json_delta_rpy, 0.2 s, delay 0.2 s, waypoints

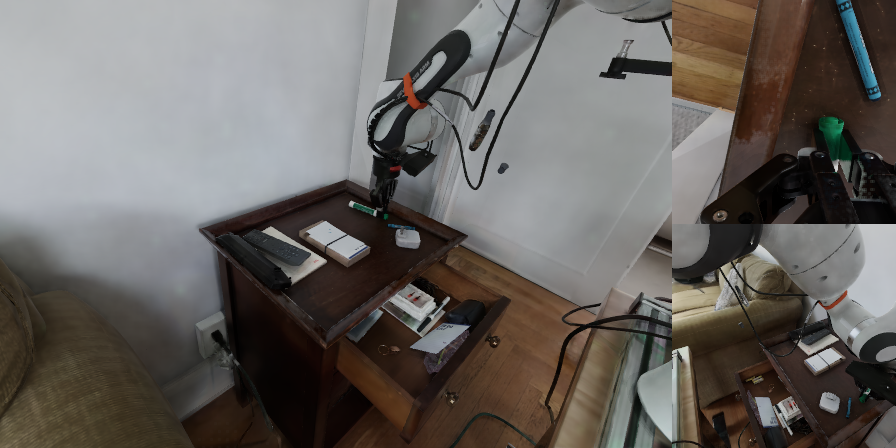R 636 -216 18, -7 -2 -100, -24 97 0, 16. Camera 182 462 451, 58 -63 -52, -70 -71 9

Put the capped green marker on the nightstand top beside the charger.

{"arm": {"position": {"x": 7.0, "y": 3.9, "z": 0.0}, "rotation": {"roll": 0.9, "pitch": -0.4, "yaw": 1.0}, "grip": 0.00}}
